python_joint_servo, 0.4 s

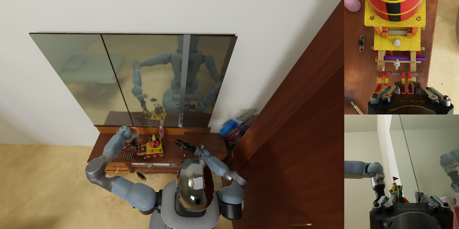R joints -26 59 -31 70 71 26 -49, 516 63 241, 28 91 32, 95 -23 -21, 35. L joints -21 -22 63 -77 -12 16 73, 482 431 134, 2 -15 -99, -99 -15 0, 21. Camera -124 76 1340, 66 2 -75, 3 -100 0
right.servo_j([-0.461, 1.028, -0.545, 1.220, 1.236, 0.458, -0.863])
right.gripper.move(0.035)
left.servo_j([-0.365, -0.388, 1.096, -1.344, -0.213, 0.276, 1.278])
left.gripper.move(0.021)

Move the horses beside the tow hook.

right.gripper.move(0.036)
left.servo_j([-0.369, -0.386, 1.094, -1.344, -0.212, 0.274, 1.282])
left.gripper.move(0.000)
